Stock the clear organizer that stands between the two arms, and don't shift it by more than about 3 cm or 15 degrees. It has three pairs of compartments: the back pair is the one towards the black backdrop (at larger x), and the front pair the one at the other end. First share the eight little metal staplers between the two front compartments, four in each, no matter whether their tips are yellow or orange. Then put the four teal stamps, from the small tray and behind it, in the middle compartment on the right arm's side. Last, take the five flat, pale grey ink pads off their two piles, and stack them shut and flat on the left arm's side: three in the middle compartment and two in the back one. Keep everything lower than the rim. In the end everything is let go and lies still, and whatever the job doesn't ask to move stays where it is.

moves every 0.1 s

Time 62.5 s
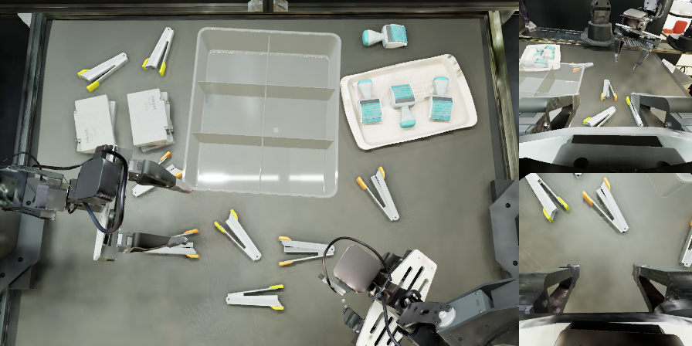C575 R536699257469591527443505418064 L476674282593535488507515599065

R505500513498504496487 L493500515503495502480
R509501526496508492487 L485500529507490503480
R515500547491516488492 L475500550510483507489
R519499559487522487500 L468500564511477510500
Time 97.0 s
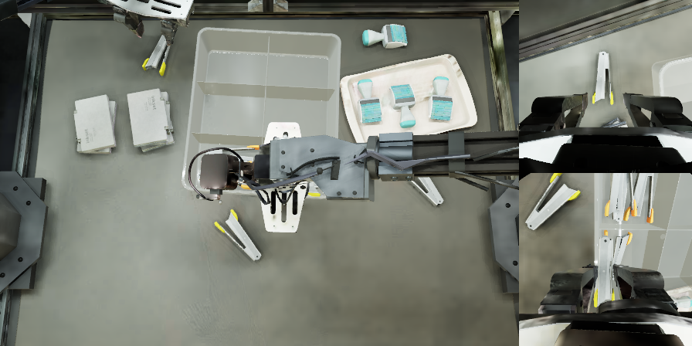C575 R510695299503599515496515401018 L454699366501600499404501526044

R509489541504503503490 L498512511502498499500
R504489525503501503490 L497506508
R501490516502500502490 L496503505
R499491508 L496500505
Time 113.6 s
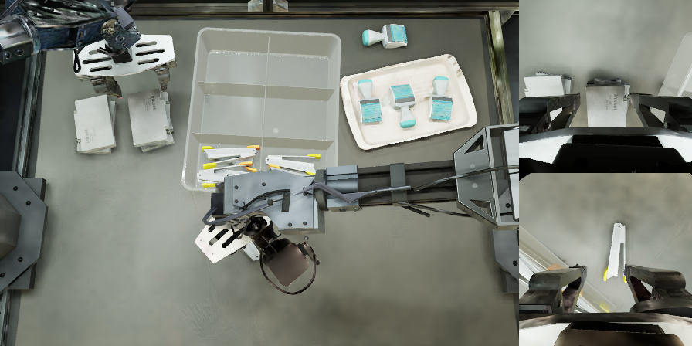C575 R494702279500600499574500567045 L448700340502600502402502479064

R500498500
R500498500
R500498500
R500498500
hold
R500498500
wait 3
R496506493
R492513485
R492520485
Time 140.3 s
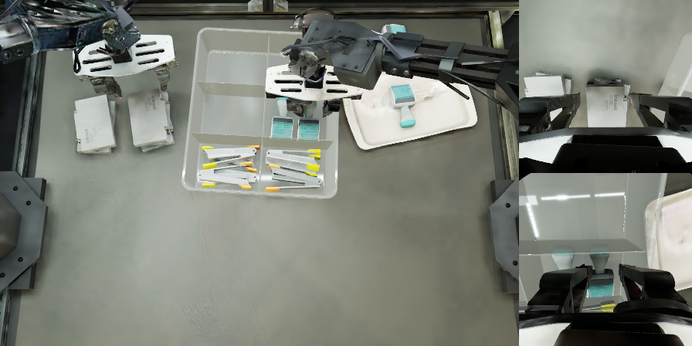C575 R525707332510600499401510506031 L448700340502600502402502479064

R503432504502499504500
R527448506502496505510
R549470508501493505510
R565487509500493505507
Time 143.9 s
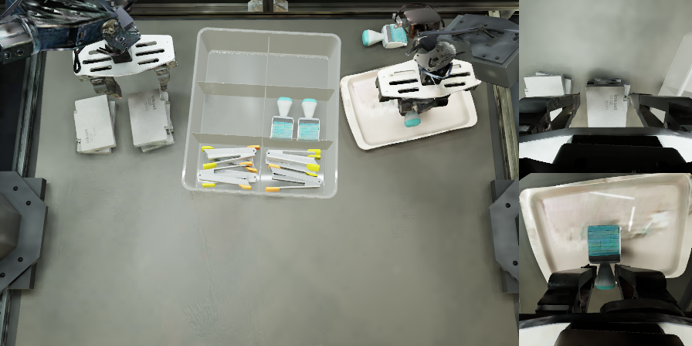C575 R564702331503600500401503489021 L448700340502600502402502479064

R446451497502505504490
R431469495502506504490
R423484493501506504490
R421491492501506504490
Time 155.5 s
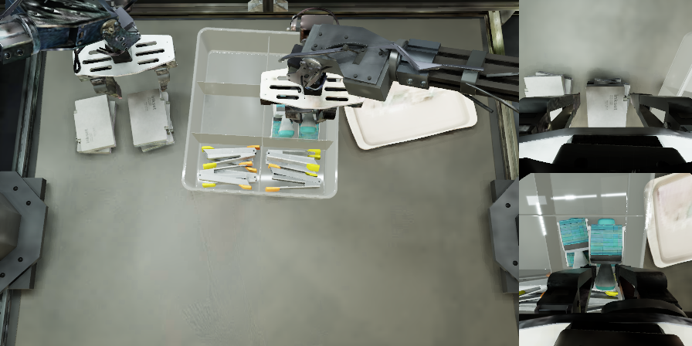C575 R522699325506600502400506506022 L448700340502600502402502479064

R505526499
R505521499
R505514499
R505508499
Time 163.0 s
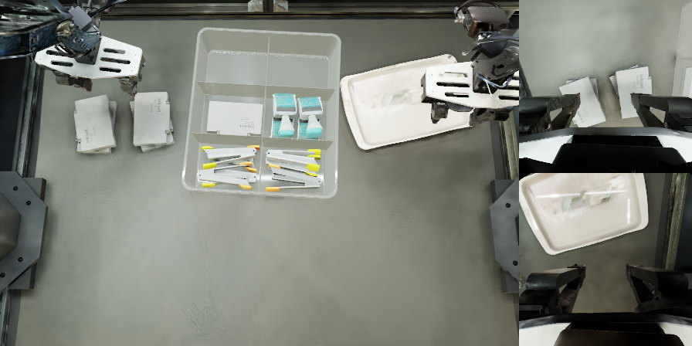C575 R576685319502600501400502507049 L434694339503600505400503502064

L450521504495465501500
L471528502497480501500
L490526500498492501500
L495523499498497501500
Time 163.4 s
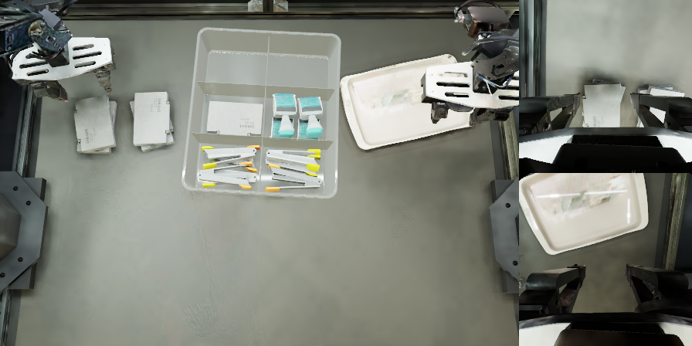C575 R576685319502600501400502507049 L425701340503600503403503478064

L497514498
L497508499
L497505499
L497505499
L498505499
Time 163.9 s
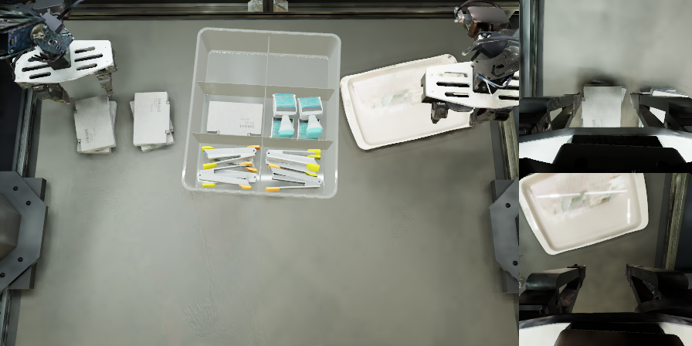C575 R576685319502600501400502507049 L424703339503600502403504477064

L497505498
L497503499
L498502499
hold
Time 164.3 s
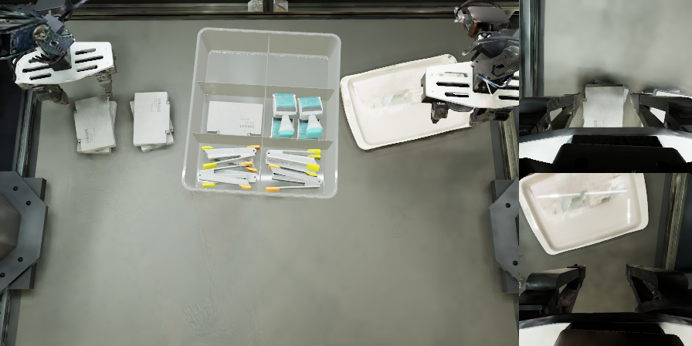C575 R576685319502600501400502507049 L424704339502600501403502477064

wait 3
L500509500
L500518501
L500518501
L500514501
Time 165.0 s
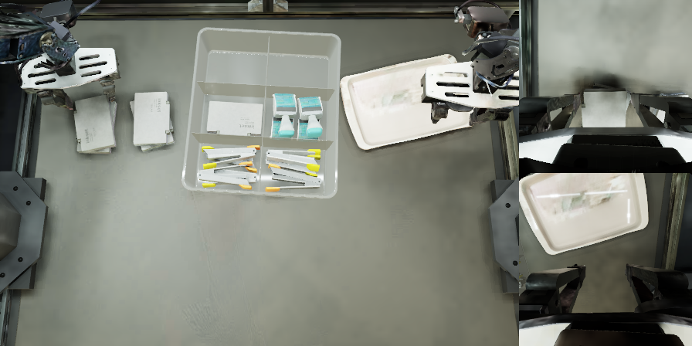C575 R576685319502600501400502507049 L424709339502600501403502477064

L500508501
L500503500
L500501500500499500471
L500500500500499500471
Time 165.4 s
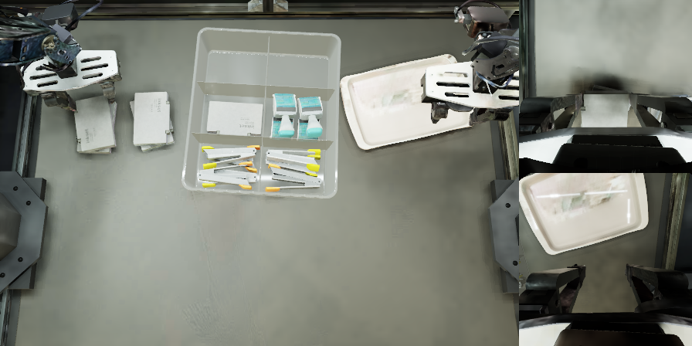C575 R576685319502600501400502507049 L424710339502600501403502477059

L500500500500500500477
L501500500501500500477
L501500500501500500477
L502484500500501500490
L503468500500502500490
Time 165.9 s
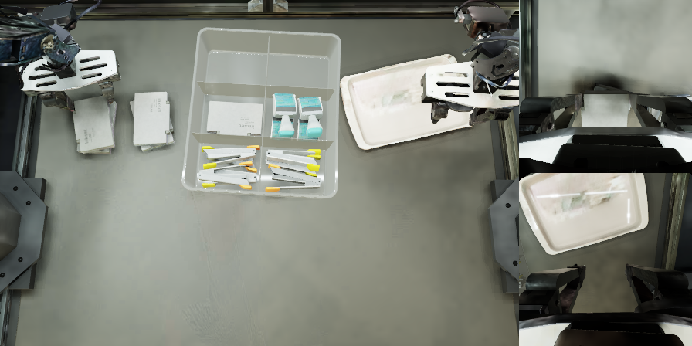C575 R576685319502600501400502507049 L423708339501600500403501476059

L524453500501517499490
L546446499502532499490
L568461495502546499490
L577477493502552499490
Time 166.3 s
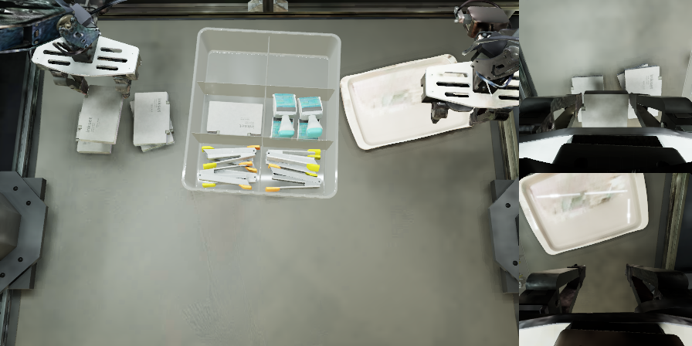C575 R576685319502600501400502507049 L438695338500600500401500516059

L581490492501555499490
L582494493501555499490
L582494493501555498490
L583494492501555498490
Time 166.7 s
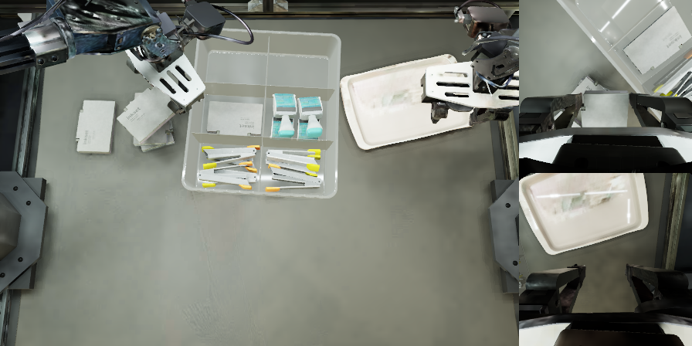C575 R576685319502600501400502507049 L466695336500600500434500576059

L581493491501553498490
L579492490501552498490
L565491492500542498490
L552490493500532498490
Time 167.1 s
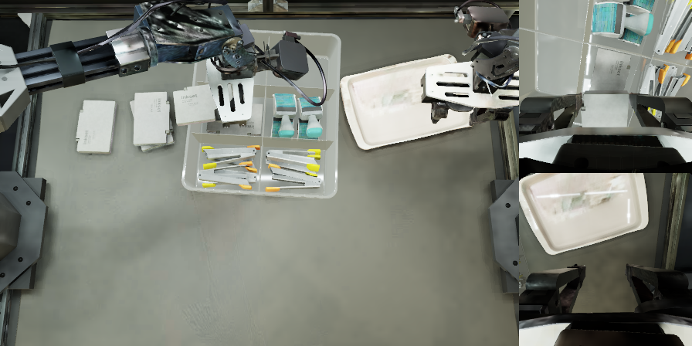C575 R576685319502600501400502507049 L490695333498600499487501599059

L537489495501521497490
L528489495501515497490
L518489495501509497490
L512489496500504497490
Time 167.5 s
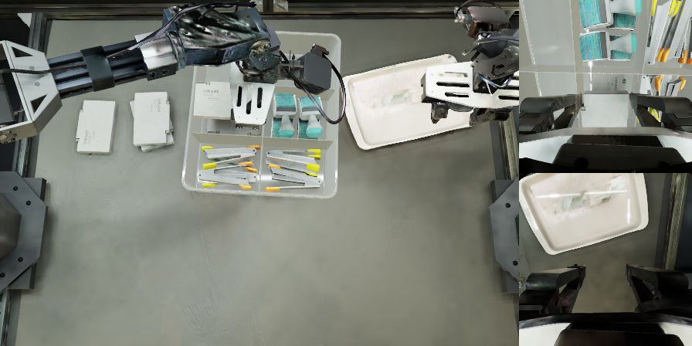C575 R576685319502600501400502507049 L496696333498600499502501600059

L509488496501502497490
L508488497501502497490
L507488497501502497490
L508488496501502497490
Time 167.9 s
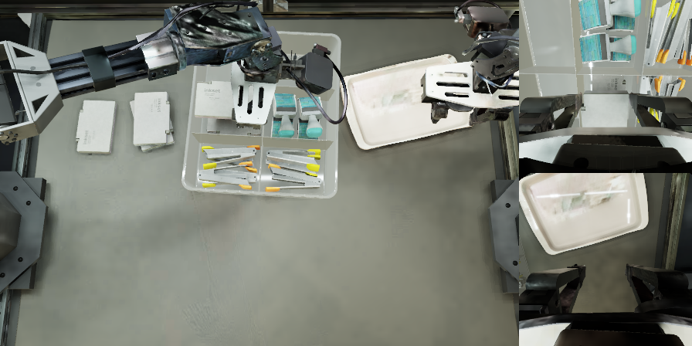C575 R576685319502600501400502507049 L497695333498600499503501600059

L506489496501502497490
L504491498
L503492500
L502494501
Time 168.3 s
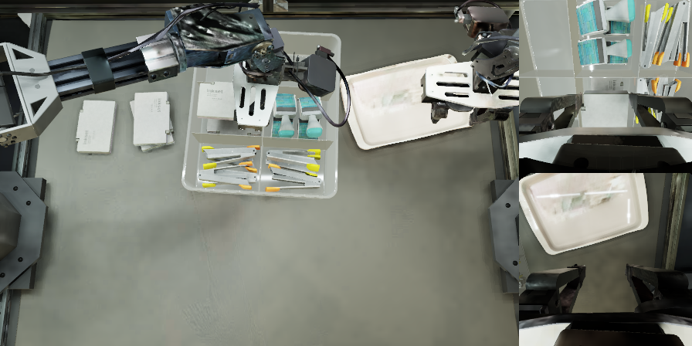C575 R576685319502600501400502507049 L498694332500600500505500600059

L501494501
L501496501
hold
hold
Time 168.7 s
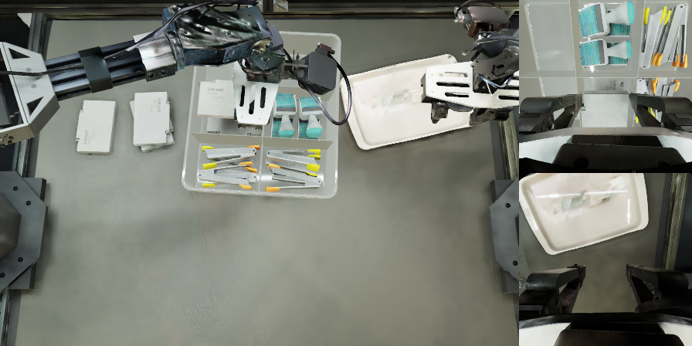C575 R576685319502600501400502507049 L499693332501600500505500600059

hold
L499507500499500490490
L498514500498500481490
L495519502498499478490
L492523504498497480490
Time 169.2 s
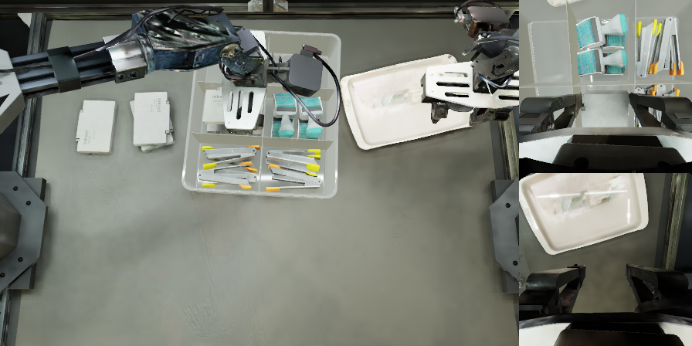C575 R576685319502600501400502507049 L500696331523597498507500600060

L492522504498497486490
L492521501498498492490
L493514500498499497490
L493511500
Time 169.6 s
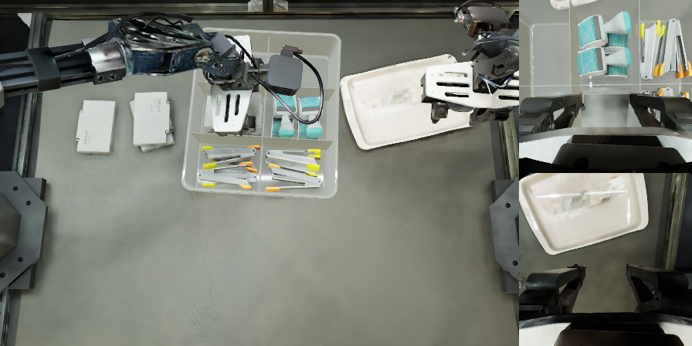C575 R576685319502600501400502507049 L499699331534594497507500600060

L494508500
L493508501
L493507502499498502514
L494507502
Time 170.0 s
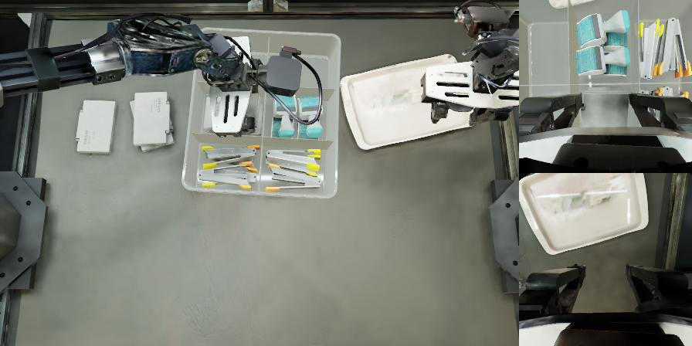C575 R576685319502600501400502507049 L499700331534594497507501600062

L496505501
L497505500
L497504500
L498503501
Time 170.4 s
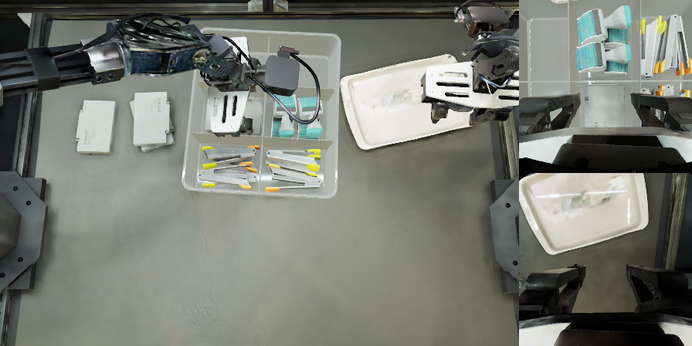C575 R576685319502600501400502507049 L498701331533594497506501600064

L492491501500494508500
L487478502500487514500
L474474506498473515500
L467475506498463513500
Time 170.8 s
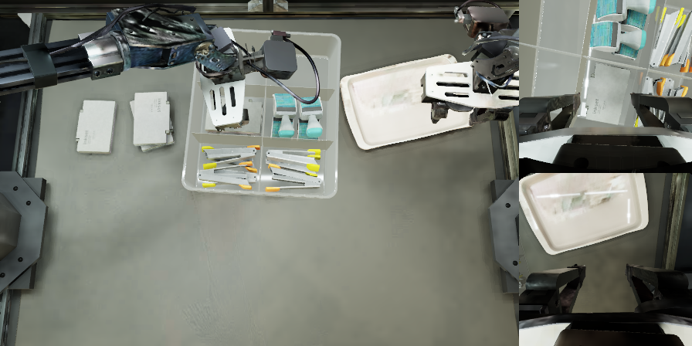C575 R576685319502600501400502507049 L490697334518598501478503598064

L460481509499456509500
L455490511498454507500
L451496511497453505500
L450499512497452504500
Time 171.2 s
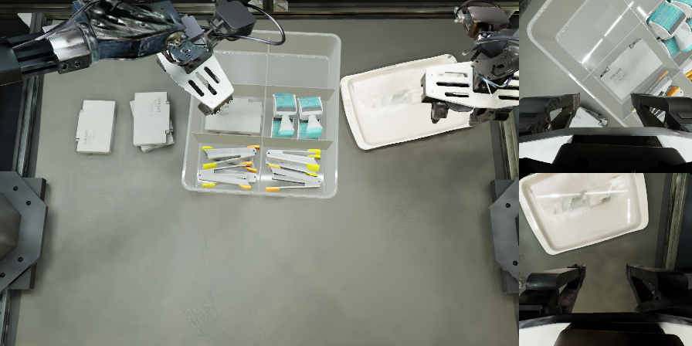C575 R576685319502600501400502507049 L473693337508600505426503568064

L450500511496452504500
L451502510495452504500
L454508509495455502500
L457514508495458502500
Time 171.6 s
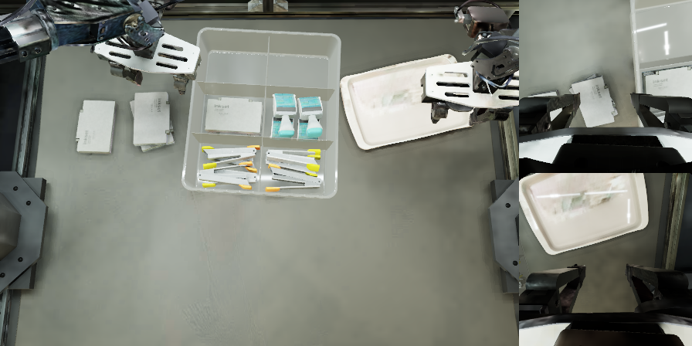C575 R576685319502600501400502507049 L456695340503600503401503513064

L472521504497473501500
L485525502498487501500
L495523499499496500500
L497521499
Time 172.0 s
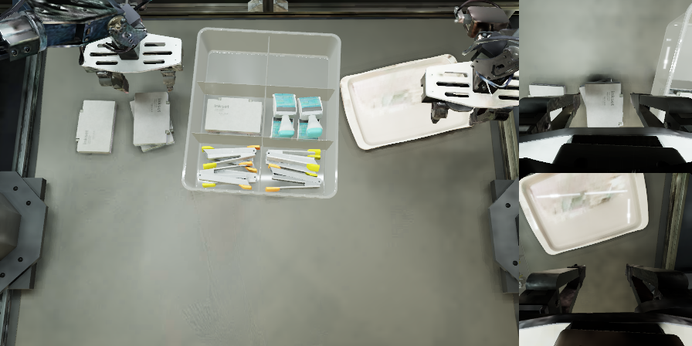C575 R576685319502600501400502507049 L451701342504600502400504495064

L498515499
L497510499
L497507498
L497506498
L497507498
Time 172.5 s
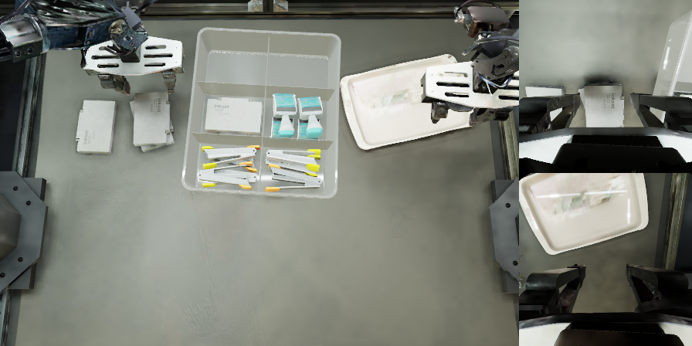C575 R576685319502600501400502507049 L451702342504600502400504495064

L498506498
L498505499
L499503499
hold
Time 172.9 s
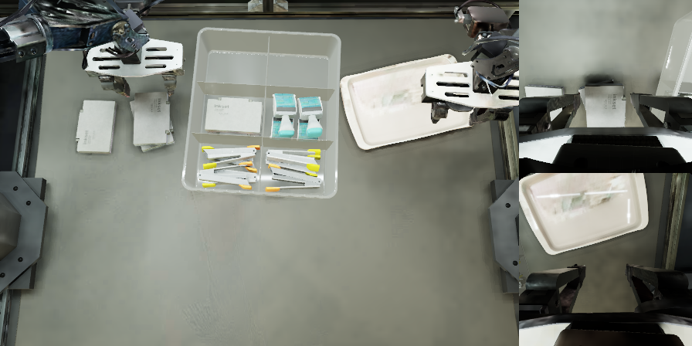C575 R576685319502600501400502507049 L451703341503600501400503494064

hold
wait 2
L500509500
L500518500500501501500
L500518501
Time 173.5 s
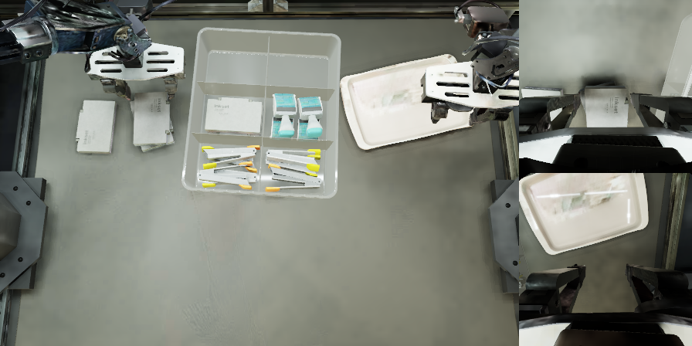C575 R576685319502600501400502507049 L450707341502600501400502495064

L501514501
L501507501
L501503500
L501500500500500500471
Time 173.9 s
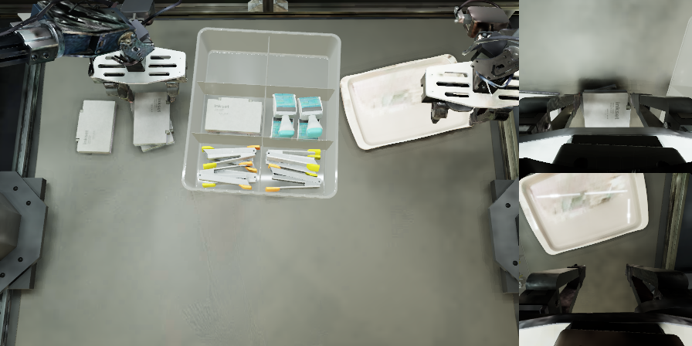C575 R576685319502600501400502507049 L450710341501600501400501495062

L501500501501500499471
L500500500500500500477
L500500500500500500477
L501500500500500500477
L500486500
L500471500
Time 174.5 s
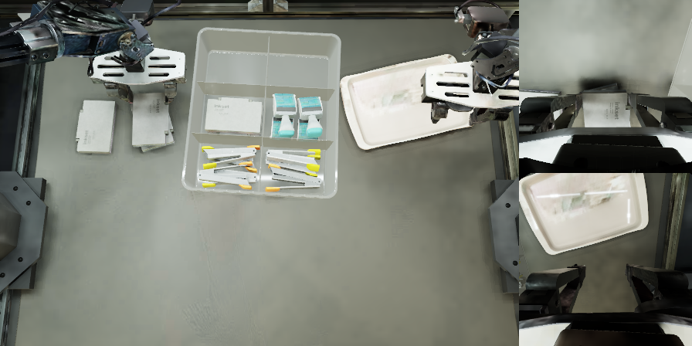C575 R576685319502600501400502507049 L449709341500600499400500495059

L514454499501513499490
L528442499502525498490
L543457494502539498490
L553474490501548498490
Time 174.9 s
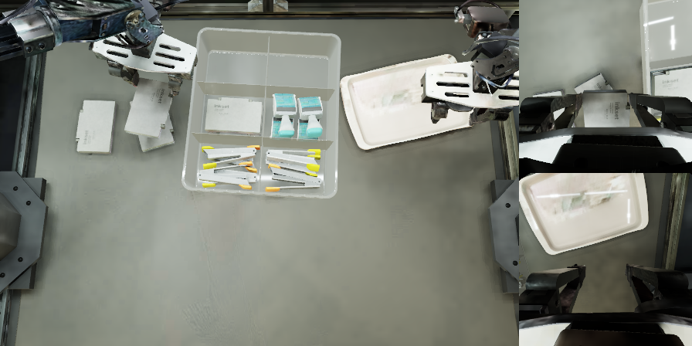C575 R576685319502600501400502507049 L458695340500600500404500528059

L557487489501551498490
L557492488501552498490
L557494488501552498490
L558494488501552498490
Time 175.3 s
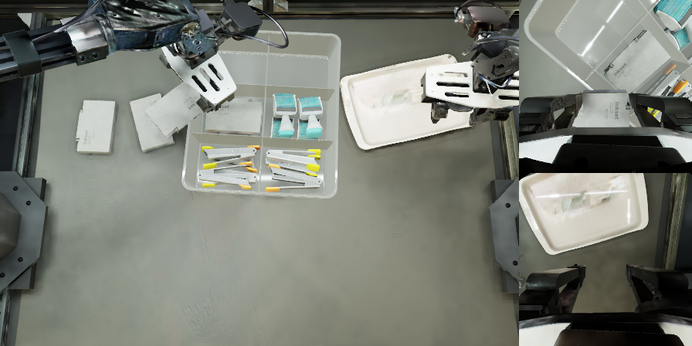C575 R576685319502600501400502507049 L477695337500600499441500581059

L556493488500549498490
L553493488500546499490
L543492490501536498490
L533492491501527498490
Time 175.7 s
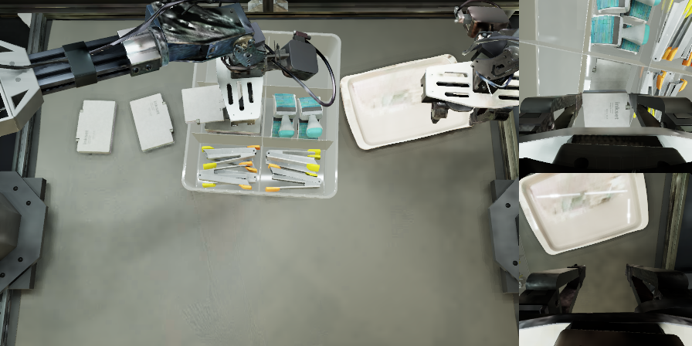C575 R576685319502600501400502507049 L492695333498600499489501599059

L525491494501519498490
L519491495500514498490
L513490497500508497490
L510491497500504497490
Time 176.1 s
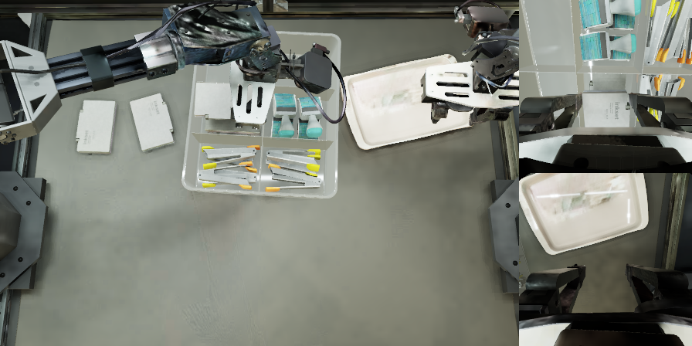C575 R576685319502600501400502507049 L496695333498600499503501600059

L508491496501502497490
L508491496501502497490
L507490497501502497490
L507490496500502497490
L506491497
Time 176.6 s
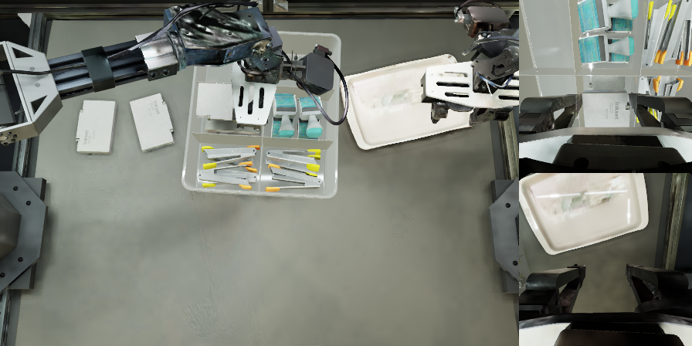C575 R576685319502600501400502507049 L498695332499600499504501600059

L504492498
L502494499
L502494500
L501495500
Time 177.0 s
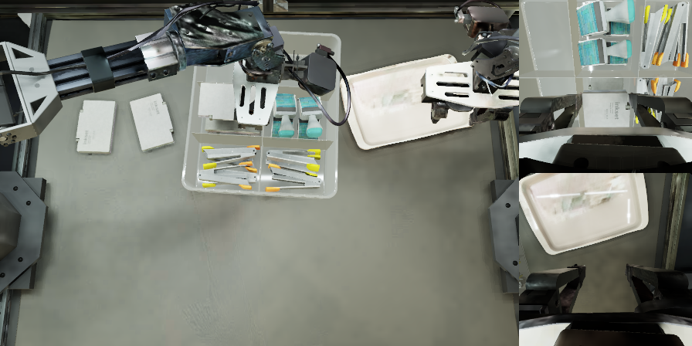C575 R576685319502600501400502507049 L498694332500600499505501600059

L500496500
hold
hold
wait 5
L499509500500500494490
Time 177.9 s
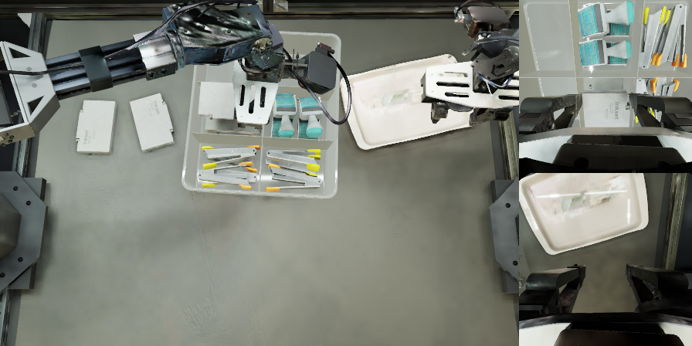C575 R576685319502600501400502507049 L499693332502600499505501600059

L498517500500500488490
L497521501499499487490
L496521504499498490490
L494518506499498494490
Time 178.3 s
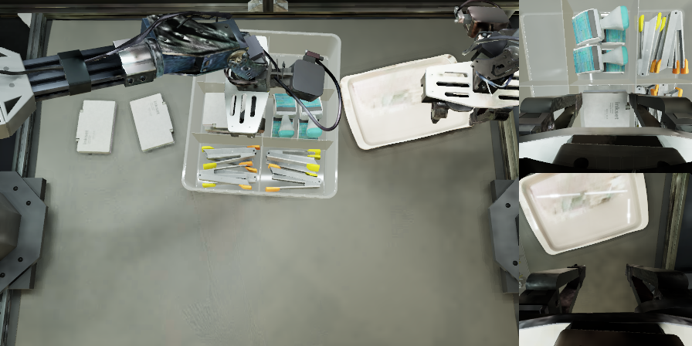C575 R576685319502600501400502507049 L499698330516599499506500600059

L493515505499498497490
L494509504
L495507504
L495505504
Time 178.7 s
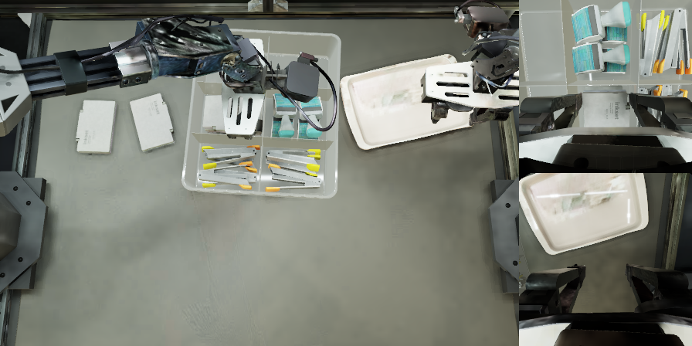C575 R576685319502600501400502507049 L499700330518598498506501600059

L496504503
L495504504500499500514
L495505504
L497503504
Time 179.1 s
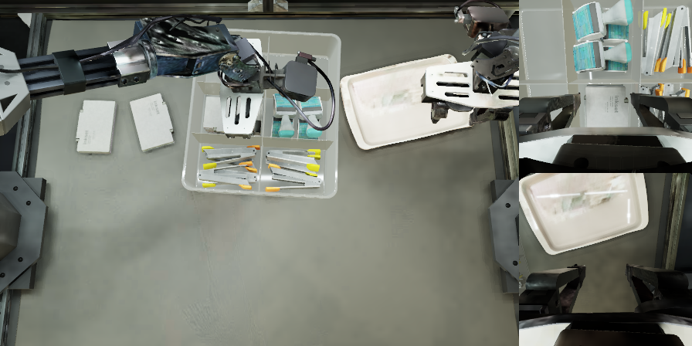C575 R576685319502600501400502507049 L498701331519598499506500600064

L498502502
L499502500
L499502499
L491488500500494505500
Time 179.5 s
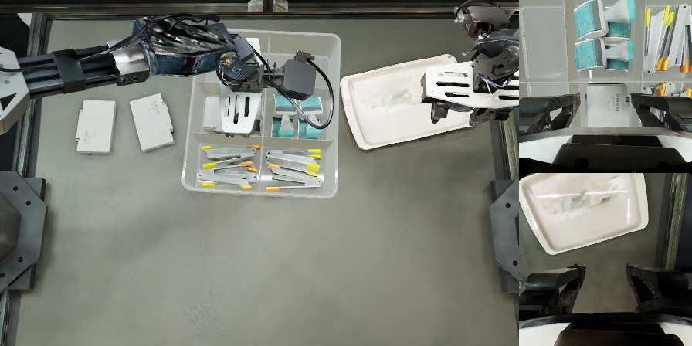C575 R576685319502600501400502507049 L497701331518598499504501600064

L482474501500489509500
L460472505499473509500
L442477509499461507500
L427489511499453505500
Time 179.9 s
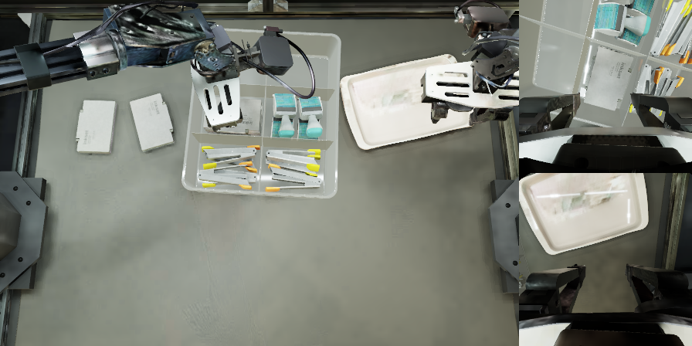C575 R576685319502600501400502507049 L482693333508600501468502595064

L421497512499451504500
L421501509498451503500
L422503508498451503500
L421505508497450503500
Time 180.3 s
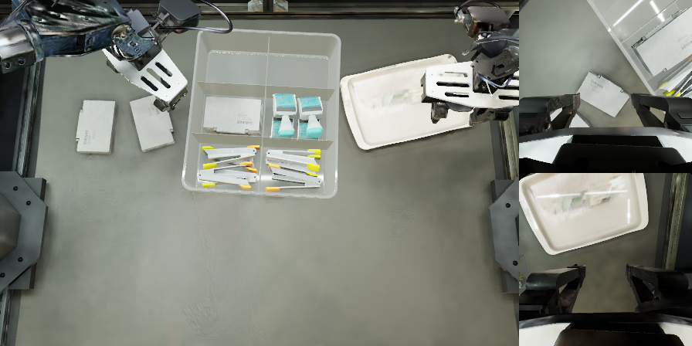C575 R576685319502600501400502507049 L453692337505600503418502557064

L420506508497451503500
L429518507497457502500
L438530506497461502500
L462536502497476502500
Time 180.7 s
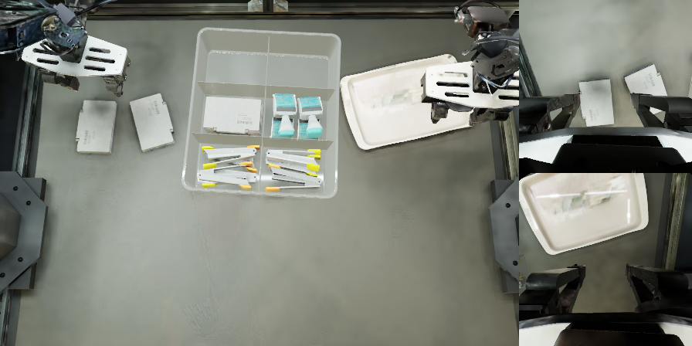C575 R576685319502600501400502507049 L429697340503600503400503509064

L481536500498489502500
L493530497498497502500
L496526497497499502500
L497518497497499503500
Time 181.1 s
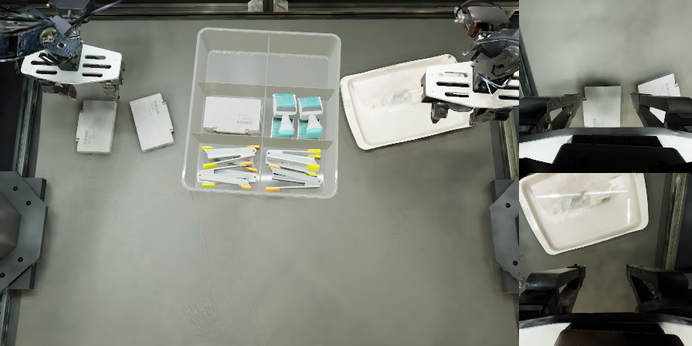C575 R576685319502600501400502507049 L427704340504600503400504503064

L497512498497499503500
L496509497498499503500
L496508497498500502500
L497508497498500502500
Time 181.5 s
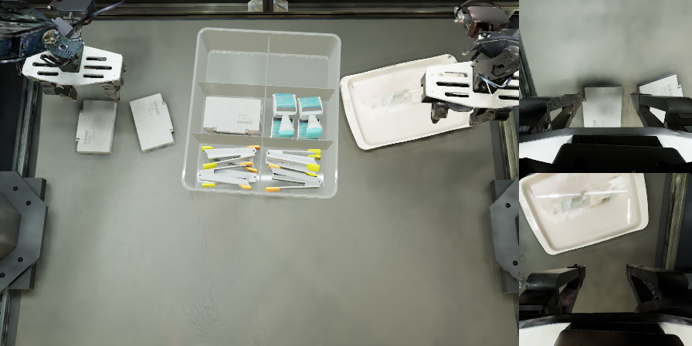C575 R576685319502600501400502507049 L427705340503600503400503503064

L497507498498500502500
L497507498
L498504499
L499502499
